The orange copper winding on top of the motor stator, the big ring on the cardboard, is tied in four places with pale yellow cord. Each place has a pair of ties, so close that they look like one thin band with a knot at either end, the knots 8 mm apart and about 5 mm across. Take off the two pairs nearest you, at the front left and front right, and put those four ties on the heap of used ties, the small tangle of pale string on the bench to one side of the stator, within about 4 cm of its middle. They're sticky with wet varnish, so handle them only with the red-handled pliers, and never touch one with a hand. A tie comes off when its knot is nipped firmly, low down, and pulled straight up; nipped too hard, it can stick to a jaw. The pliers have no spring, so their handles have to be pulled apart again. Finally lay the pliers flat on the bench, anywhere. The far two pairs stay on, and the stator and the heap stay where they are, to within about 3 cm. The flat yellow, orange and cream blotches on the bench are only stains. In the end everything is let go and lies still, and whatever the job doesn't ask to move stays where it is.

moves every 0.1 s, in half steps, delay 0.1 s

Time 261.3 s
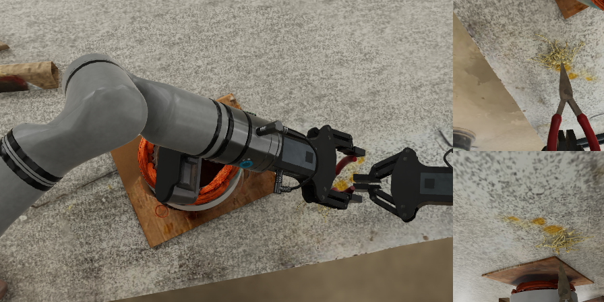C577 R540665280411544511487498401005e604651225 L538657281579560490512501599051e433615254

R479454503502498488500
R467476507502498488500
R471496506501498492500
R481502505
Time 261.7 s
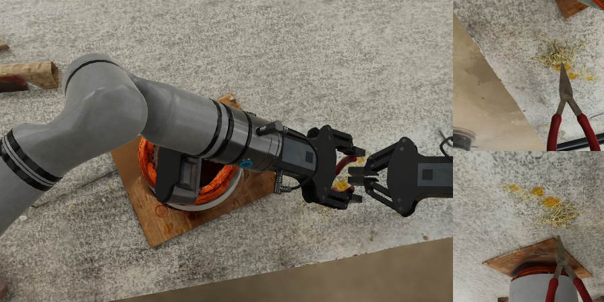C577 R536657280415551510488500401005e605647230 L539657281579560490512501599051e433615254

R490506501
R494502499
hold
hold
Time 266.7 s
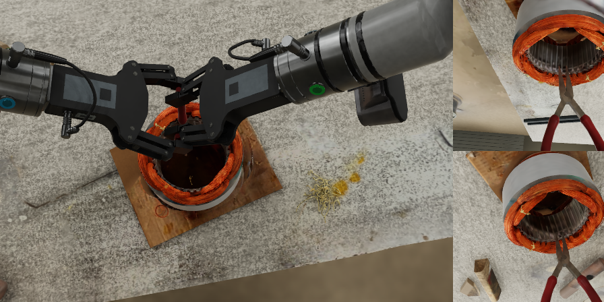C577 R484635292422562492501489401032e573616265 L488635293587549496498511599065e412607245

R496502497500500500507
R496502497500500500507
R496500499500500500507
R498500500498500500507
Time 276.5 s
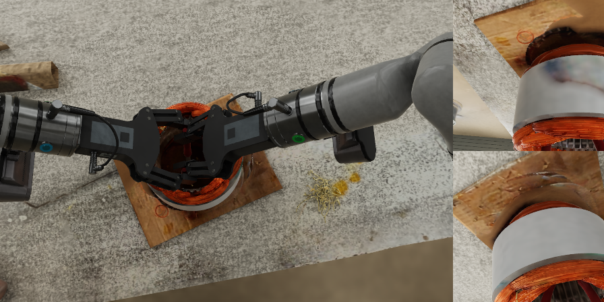C577 R484663288423563492501489401031e576636258 L488662289587549496498512599065e409622240

R498498500500500500507
R498498500500500500508
R498498500500500500508
R498498500500500500507
R498498500500500500507
R498500500 L500498502
R498502500 L500500502
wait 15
R498502500500500500496
hold
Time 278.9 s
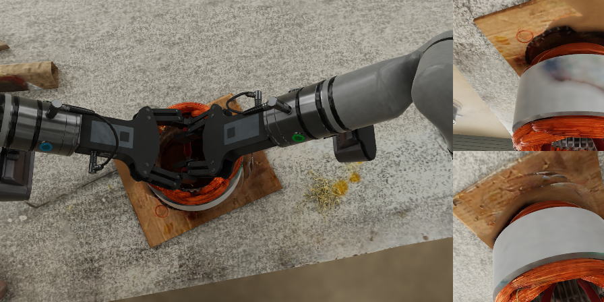C577 R484663289423563492501489401030e576636258 L488662289587549496499511599064e409622240

L500500500500500498492
R498502500500500502505 L500500500500500498495
R498502500500500502505 L500500500498500500495
R498500500500500500505 L500500500498500500495
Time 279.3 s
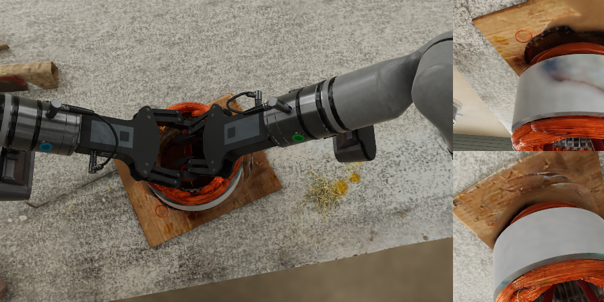C577 R484663289423563492501489401025e576636258 L488662289587548496499511599060e410623240

R498500498500498500505 L500500498500500500505
R498502498500498500505
R498500498500500500505
R498500500500500500505
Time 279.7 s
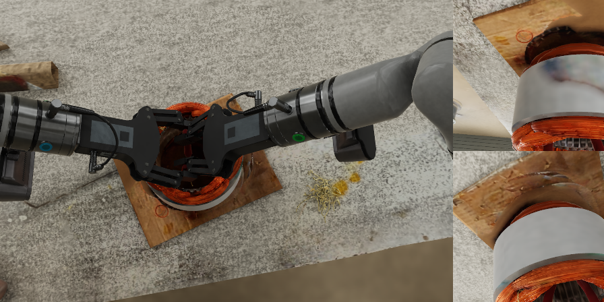C577 R484663289423563492501489401025e576636258 L488662289587548496498512599060e410622240

R498500500500500500505
R498500500500500500505
R498500500500500500496 L500500500500500500490
hold
L500500500500500500494
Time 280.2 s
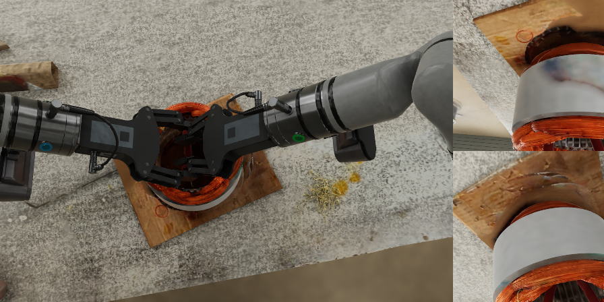C577 R484663289423563492501489401023e576636258 L488662289587548496498512599058e409622240

hold
hold
hold
L500500500500500500506
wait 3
L500500500500500500490
hold
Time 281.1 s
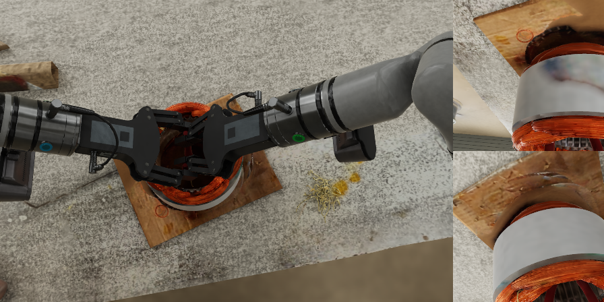C577 R484663289423563492501489401021e576636258 L488662289587548496498512599056e409622240

hold
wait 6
R498494500 L500494500
R498488500 L500490502
R497474504 L499474504
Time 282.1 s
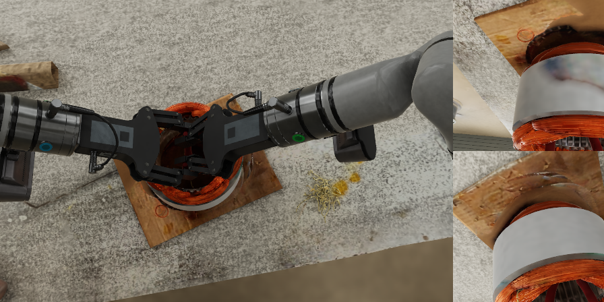C577 R484662289423563492501489401019e576635259 L488662289587548496498512599055e409622240

R497462504 L499462504
R497444506 L499446506
R497434508 L501434508
R497424510 L501424510
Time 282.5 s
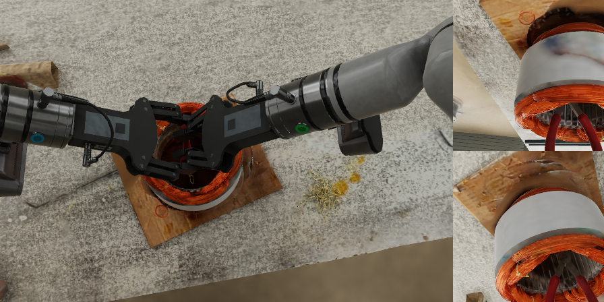C577 R484654289423563492501488401019e575630261 L488653290587548496498513599055e410618241

R499418510 L501420510
R499418510 L501420510502502498504
R497422510 L501422510
R497444508 L501444508502500500490
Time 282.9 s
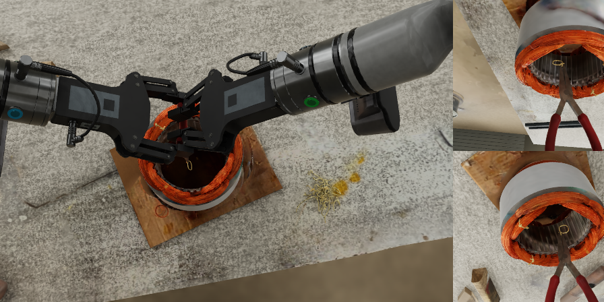C577 R484639291423563492501488401019e573619264 L488638292588548495499512599055e411610244

R497462504 L501462504
R498480502 L500480502502500500504
R496490501 L500490502
R496496501
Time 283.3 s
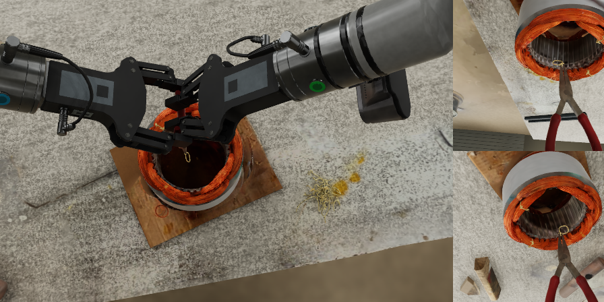C577 R484633292423563492501489401019e572614266 L488632292587549496498512599054e413605245

R498496502
R498496502
R498496502
R496498499
R496498499
R498496502
R498496502
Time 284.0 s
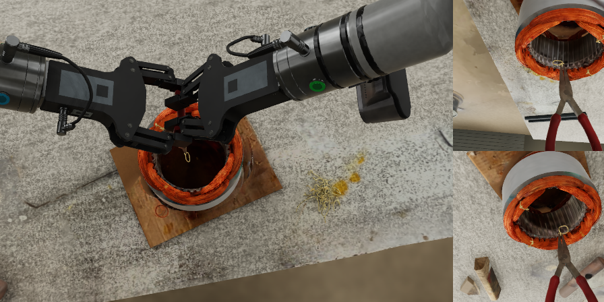C577 R484633292423563492501489401019e572614266 L488632292587549496498512599054e413605245

R496498501
R496498499
R496498499
R512494498 L515496496502502500506
R529492494502502502500 L531494492
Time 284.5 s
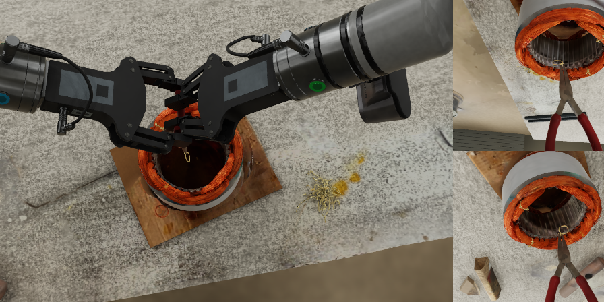C577 R485633292423563492501489401019e573614265 L489632292587549496498512599054e413605245

R563492485503506505500 L567494483506506501500
R590494479505508505500 L592494477508508501500
R607500475507510505500 L609502475508510503500
R611508476507510505500 L613508474510510503500
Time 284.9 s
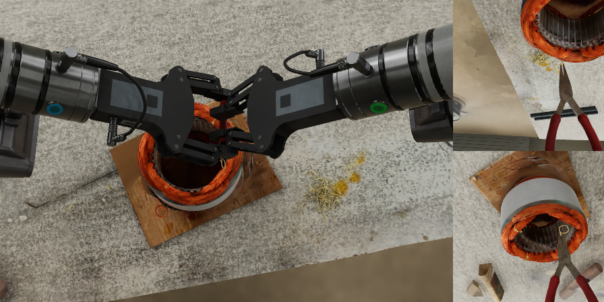C577 R499632288422562497498492400019e584619261 L503631288586550494502509600055e415606247

R611518476507510505500 L613520474510510503500
R611526476505510505500 L611526474510510503500
R607542475506508503500 L607542473508508503500
R600554476506508503500 L603554475508508503500
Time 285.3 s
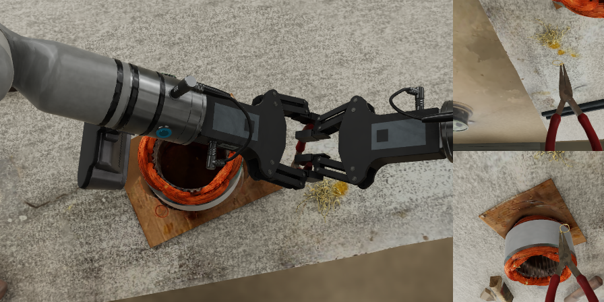C577 R521636283420559505492498400019e600628250 L525635283585553491508504600055e423607251

R578570481504508503500 L580570479506508503500
R557580484500508502500 L559580484506506503500
R532572490 L534572491
R515562496 L517562496
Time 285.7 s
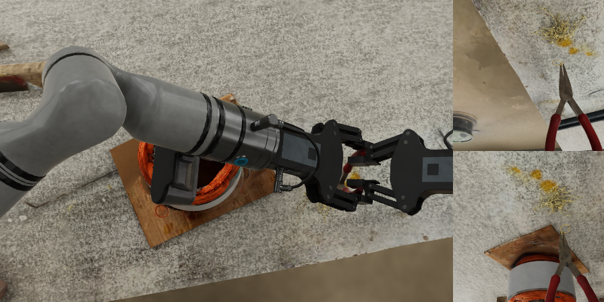C577 R535649279419558510488501401019e607639236 L540649279583555489512501599055e431613254

R504544501 L506544501
R502528500e503512480 L502528500
R500512502e506504487 L502512502
R502504500 L502504502e506512499
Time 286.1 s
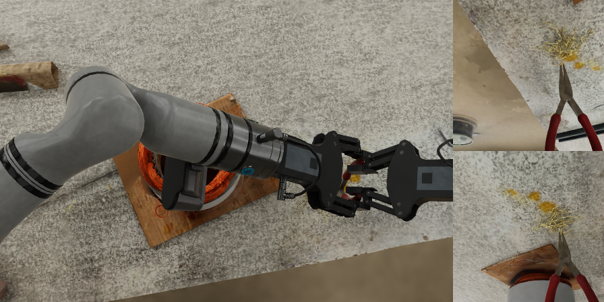C577 R536657279419558510487500401019e607644232 L541656279583555489512501599055e432618253

hold
hold
hold
hold
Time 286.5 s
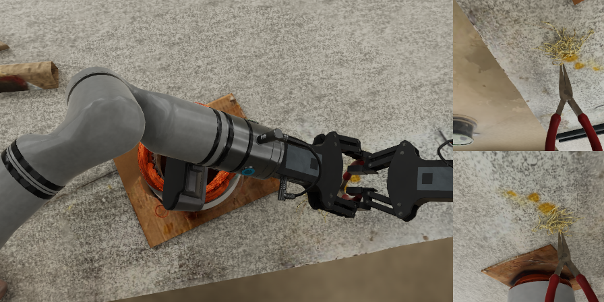C577 R537657279419558511487500401019e607644231 L541657279583555489513501599055e432619253

R500502500502500500519 L502500502502500500508
R500502500502500500519
R500502502500500500516
R500502502500500500512 L502500502502500500490
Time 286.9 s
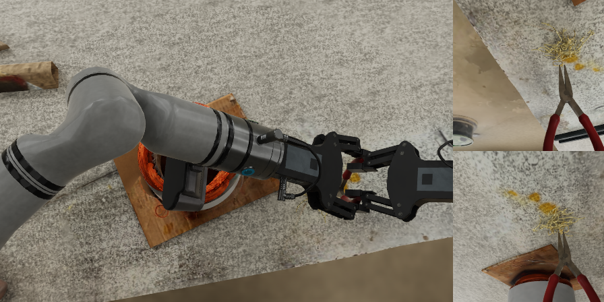C577 R537657279419557511487501401026e607644231 L541657279583555489513500599060e432619253

R500502500500500500512 L502500502502500500493
R500502500500500500512 L502498502500500500493
R500500500500500500512 L502498502500500498493
R500500500500500500512
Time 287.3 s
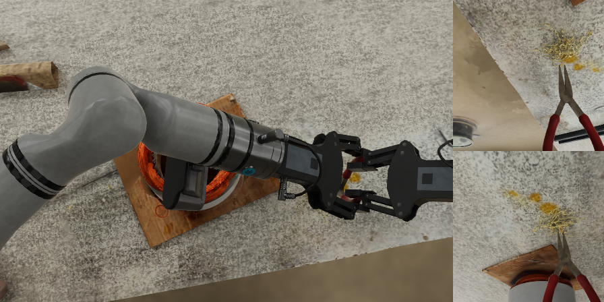C577 R537657279419557511487501401026e607644231 L541657279583555489513500599060e432619253

R500500500500500500512
R500500500500500500512
R500500500500500500511
R500500500500500500517 L500498500500500500514
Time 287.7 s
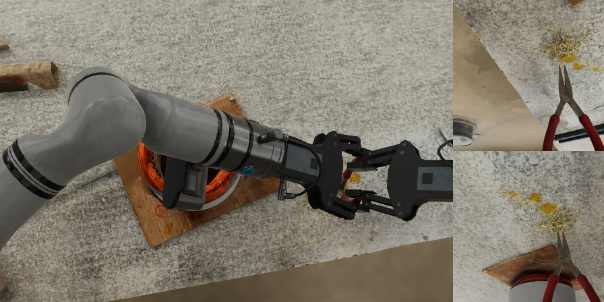C577 R537657279419557511487501401026e607644231 L541657279583555489513500599060e432620253

R500500500500500500517
R500502500498500500514 L500500500500500500496
R500502500498500500511 L500500500500500500493
R500502500500500500511 L500500500500500500494
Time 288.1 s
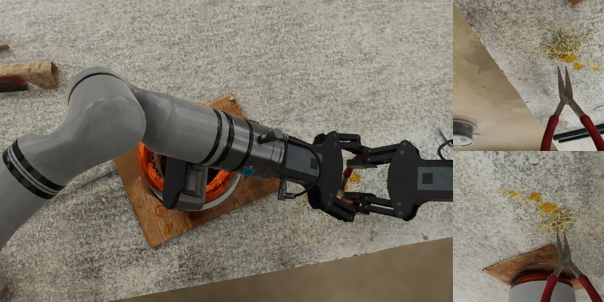C577 R537657279419557511487501401033e607644231 L541657279583555489513500599066e432620253

R500502500500500500511 L500500500500500500494
R500502500500500500511 L500500500500500500504
R500502500500500500511
R500502500500500500511
R500502500500500500511
R500494500500500500495 L500492500500500500490
R500486500500500500495 L500484500
R500474500500500500495 L500472500
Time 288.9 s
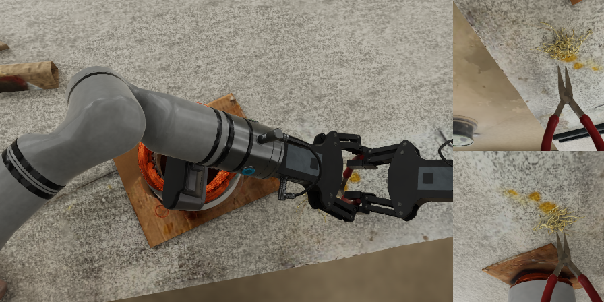C577 R537656279419557511487500401029e608643231 L541656279583555489513500599063e432619253

R498466500500500500495 L500464500500500500469
R498462500500500500495 L500460502500500500470
R500460500502498498495 L500460502502500500475
R500460500502498500495 L500462500502500500479
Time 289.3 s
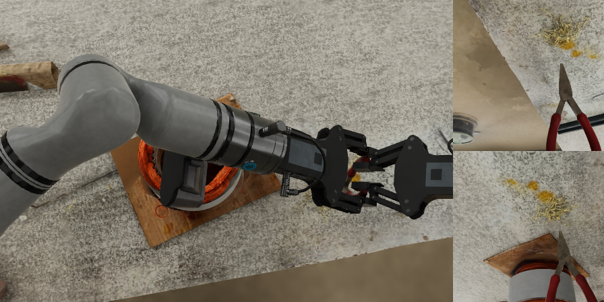C577 R537650279419557511486500401015e609640234 L541650279583555489513500599051e433615254

R498462500500500500495 L500462500502500500481
R498462500500500500495 L498464500502502500481
R498462498 L498464502502502500481
R498464498e513466506 L499466504
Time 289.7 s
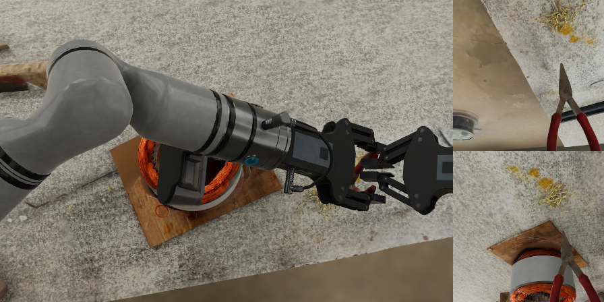C577 R537643279419557511486500401007e610635236 L541642278583554489513500599050e433611255

R499464496e513466506 L499466504
R499472496 L497476504
R498482498 L497484504
R498492498 L497494506
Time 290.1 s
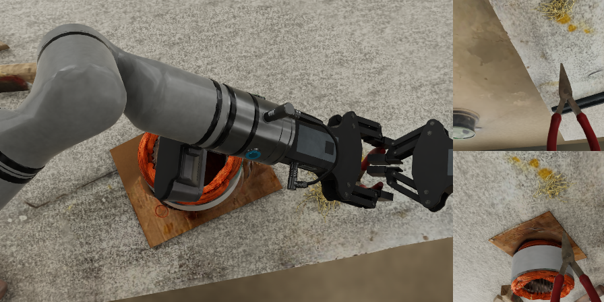C577 R537637279419557511486500401006e612630238 L541636278583554489513500599050e434607255

R499496496 L497498504
R499498496 L497500504
R499498496 L499500504
R499498496 L499500504
R499498496 L497502504
R499498496 L497502504
R497498495 L497502504
R496498497 L497502506
R498498498 L497502506
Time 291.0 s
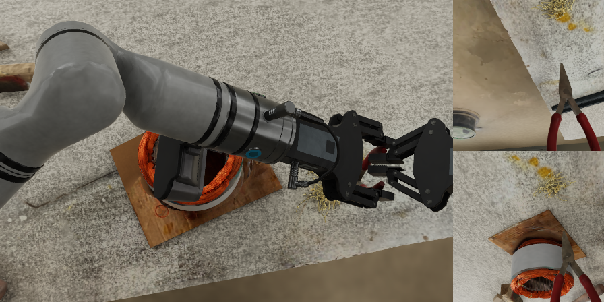C577 R537636279419557511486500401006e612629238 L541635278583554489513500599050e434607255

L497502506
R499498496 L497502504
R499500496 L497502504
R513486494 L485496506
R530474490 L471490508
R544460490 L430490508509506509490
R550450489 L396494507516514516490
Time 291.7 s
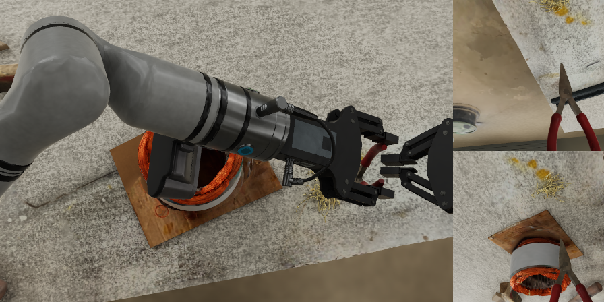C577 R541633278419557511487500401006e614626237 L538632278584553488515498599050e432605254

R542448490e526444486 L378492504525522522490
R531448492e522442485 L373500500532530527490
R519462497 L380506495534534529490
R507474497 L388512494534532529490
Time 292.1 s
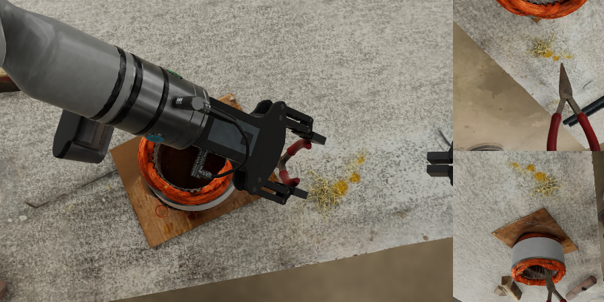C577 R548624277419557511486500401006e617617235 L517629278574566485536481592050e427597252

R501488496 L392520492536532530490
R501494496e510484487 L394524495536532530490
Re512484484 L396528493534532529490
L396530493534532529490
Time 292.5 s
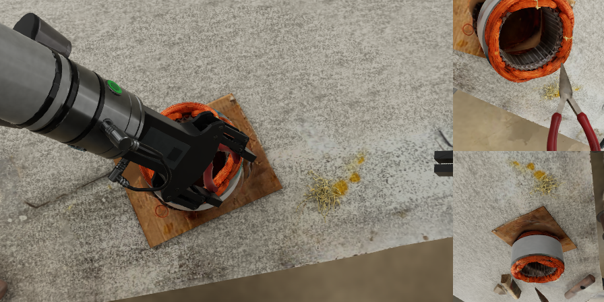C577 R549622277419557511487500401006e618614234 L498631275558581487562467571050e423590249

L394536493534532529490
L392540494534530529490
L392546494534530529490
L392548494536530528490
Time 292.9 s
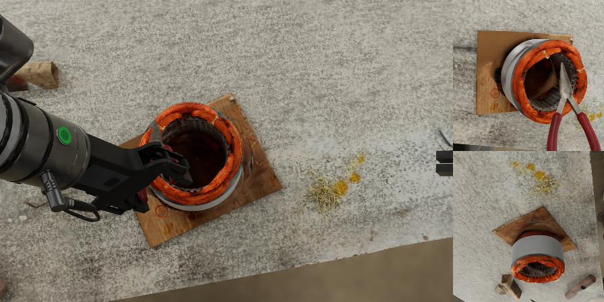C577 R549621277419558511487500401006e619613233 L480636272541591497584464541050e414589243

Re508488487 L392554494536528528490
Re508486487 L387562496534528529490
L385572495534528529490
L386578493534528527490
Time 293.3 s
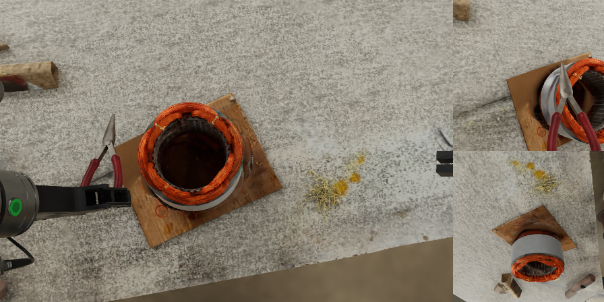C577 R549621277419557511487500401006e620612232 L462646271527595515596472508050e401592231

L386594492532526527490e434568401
L388608490530526527490e443588389
L405618488523520522490
L419620486518514517490
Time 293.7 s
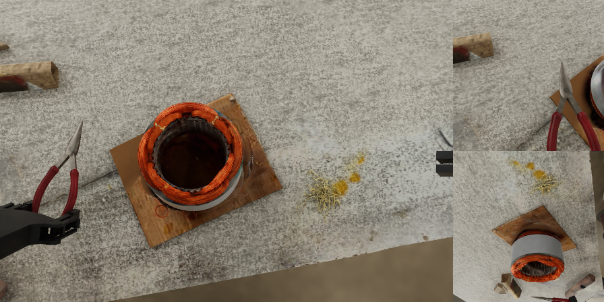C577 R549621277419557511487500401006e620611232 L443664270517592534597490478050e389605212

L441608489513508510490
Re505490491 L457598490507502507490
Re505490491 L473580492
L483566491499498504490
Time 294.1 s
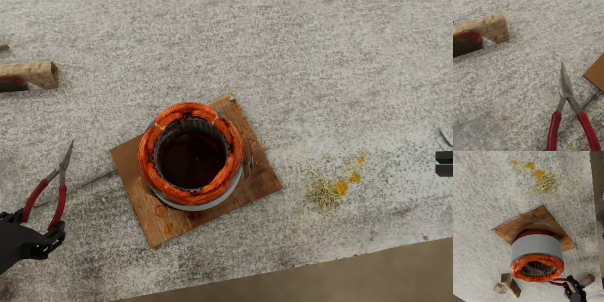C577 R549621276419557511487500401006e621611231 L434684269514590542595499470050e388621196

L486544496
L487530494
L486518496
L487512494
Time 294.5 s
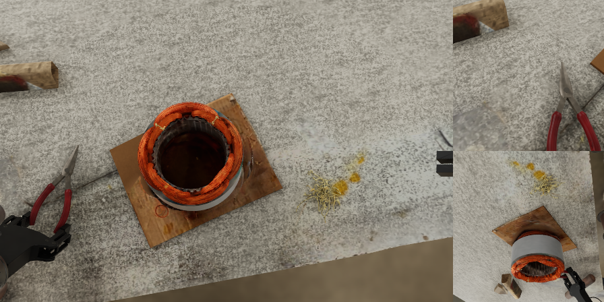C577 R549621277419557511487500401006e621610231 L434690269514589543595499470050e389627192

L487510494
L487510494
L487510494
L487508494
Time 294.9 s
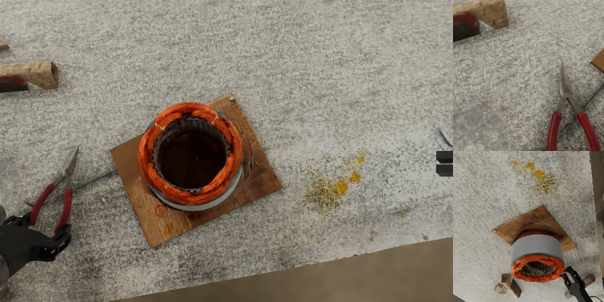C577 R549621277419557511487500401006e621610231 L434691269514589543595499470050e389627192

L491506495
L492504497
L494502497
hold
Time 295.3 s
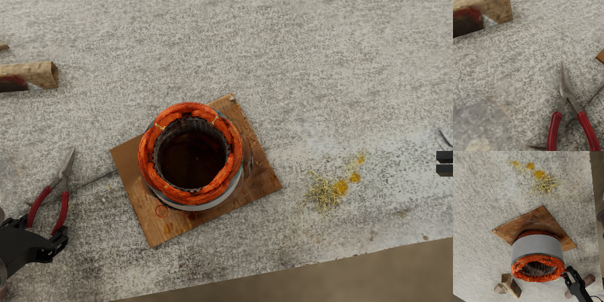C577 R549621277419557511487500401006e621610231 L433692268513590542596500471050e389627192

hold
hold
hold
L500500500500500500517
L500500500500500500517
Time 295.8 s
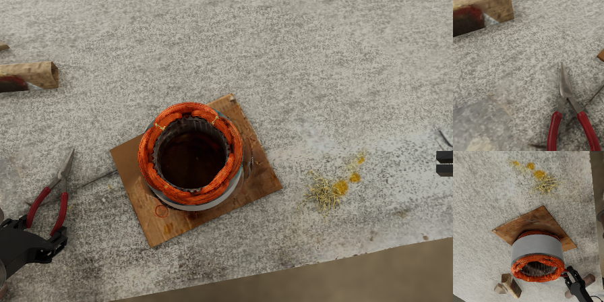C577 R549621277419557511487500401006e621610231 L432692268513590542596500471051e389627192

L500500502500500500514
hold
hold
hold
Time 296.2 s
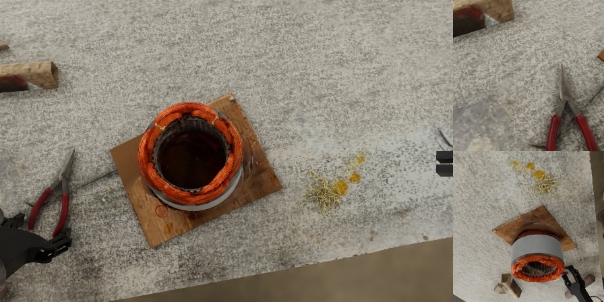C577 R549621277419557511487500401006e621610231 L432692268512590542596500471065e389627192

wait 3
L502486498
L502472498
L500442502
L498420500
L498410502
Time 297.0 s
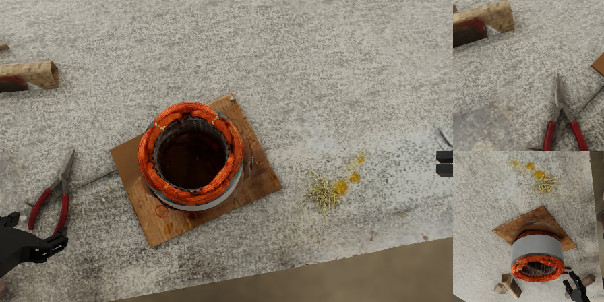C577 R549621277419557511487500401006e621610231 L433683268513590542596500471065e388621194

L498412498
L496434499
L496460499
L498482498
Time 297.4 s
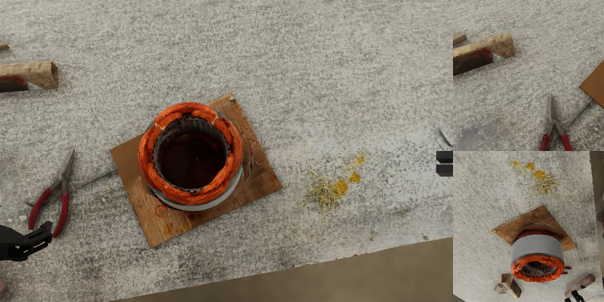C577 R549621277419557511487500401006e621610231 L433668268513590542596500471065e386610197

L500494500
hold
hold
hold
R500500500500500500540
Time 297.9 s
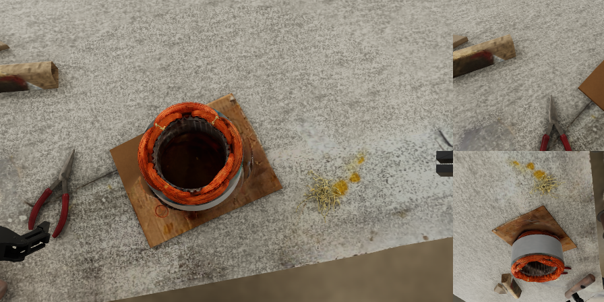C577 R549621277419557511487500401006e621610231 L433667268513590542596500471065e386609197

R500500500500500500540
R500500500500500500540
R500500500500500500529
R500500500500500500517
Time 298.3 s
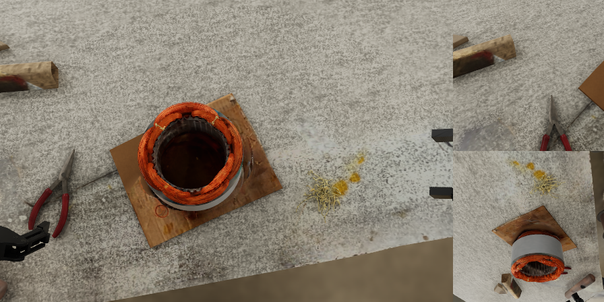C577 R549621277419557511487500401054e621610231 L433667268513590542596500471065e386609197

R500500500500500500507
hold
hold
hold
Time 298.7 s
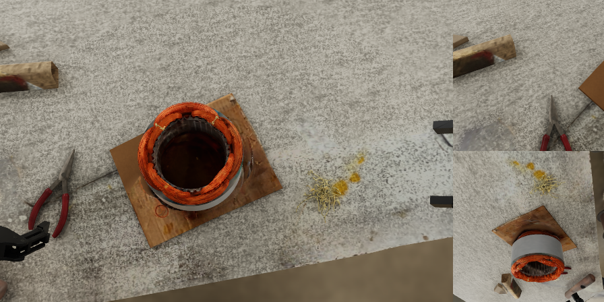C577 R549621277419557511487500401065e621610231 L433667268513590542596500471065e386609197

hold
hold
hold
hold
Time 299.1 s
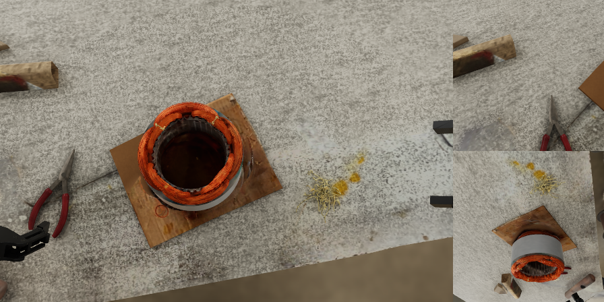C577 R549621277419557511487500401065e621610231 L433667268513590542596500471065e386609197

hold
hold
hold
hold
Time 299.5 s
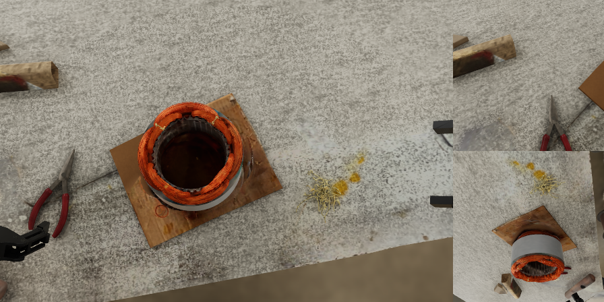C577 R549621277419557511487500401065e621610231 L433667268513590542596500471065e386609197

hold
hold
hold
hold
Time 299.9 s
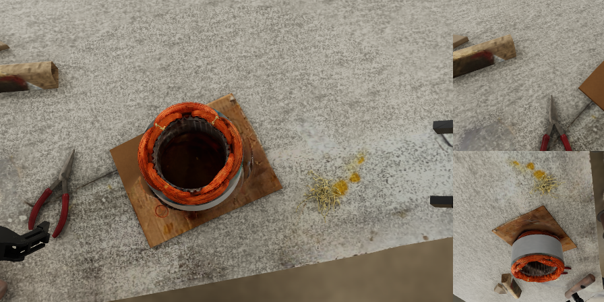C577 R549621277419557511487500401065e621610231 L433667268513590542596500471065e386609197

done
